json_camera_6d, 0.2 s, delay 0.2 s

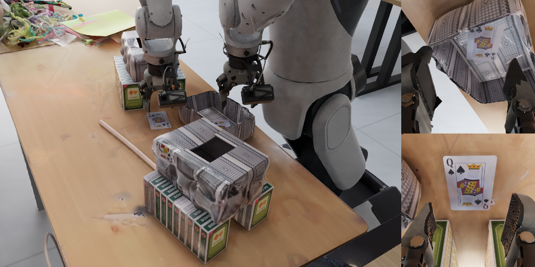R -113 -73 1073, -5 78 62, -96 13 -24, 65. L 91 -76 979, 0 76 65, -98 12 -14, 61. Camera 630, 5 -81 -58
{"right": {"position": [-0.113, -0.073, 1.073], "rotation": [0.267, 0.610, -0.746, -0.962, 0.125, -0.242], "gripper": 0.065}, "left": {"position": [0.091, -0.076, 0.979], "rotation": [0.187, 0.639, -0.746, -0.982, 0.122, -0.142], "gripper": 0.061}}

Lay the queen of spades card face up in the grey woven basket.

{"right": {"position": [-0.120, -0.072, 1.105], "rotation": [0.258, 0.615, -0.745, -0.965, 0.126, -0.230], "gripper": 0.065}, "left": {"position": [0.143, -0.048, 0.887], "rotation": [0.311, 0.616, -0.724, -0.950, 0.187, -0.249], "gripper": 0.060}}
